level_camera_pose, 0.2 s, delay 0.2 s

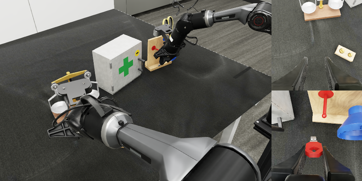R 122 584 917, -26 91 32, 80 1 60, 28. L -147 486 441, -26 77 59, 92 0 40, 29. Camera 685, 0 64 77, 100 1 0
R531646479474591532580501560028 L463621360474577559592500540029

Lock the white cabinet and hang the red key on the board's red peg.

R530646485477592531582501557018 L463621360474577559592500540030
